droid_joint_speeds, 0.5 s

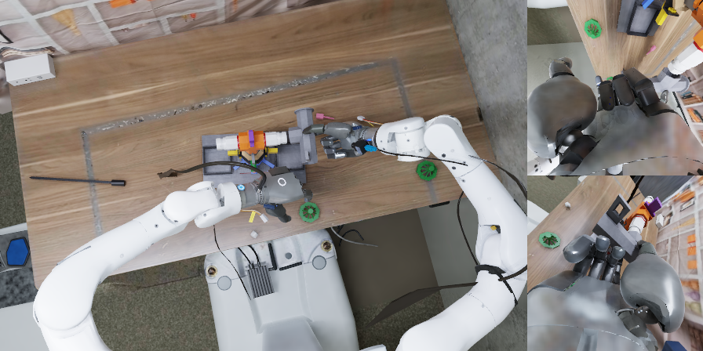R joints 8 -67 -58 -96 129 -64 -29, 552 -153 258, 11 97 -24, 3 23 97, 38, tips -52 -135 240, -50 -186 240, -11 -127 172, 11 -127 167, 23 -134 139. L joints -59 39 132 -114 -8 -17 2, 378 -80 241, -15 -10 -98, 55 -83 0, 54, tips -79 133 220, -78 200 222, -32 148 127, -13 151 125, 2 166 111. Camera 290 20 1384, 16 -3 -99, -21 -98 0

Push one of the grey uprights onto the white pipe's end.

[-0.02, 0.01, -0.01, -0.05, 0.02, 0.06, -0.04, 1.00, 0.000, 0.000, 0.000, 0.000, 0.000, 0.000, 0.000, 0.000, 0.000, 0.000, 0.000, 0.000, 0.000, 0.000, 0.000, 0.00, 0.00, 0.00, 0.00, 0.00, 0.00, 0.00, 0.40, 0.000, 0.000, 0.000, 0.000, 0.000, 0.000, 0.000, 0.000, 0.000, 0.000, 0.000, 0.000, 0.000, 0.000, 0.000]
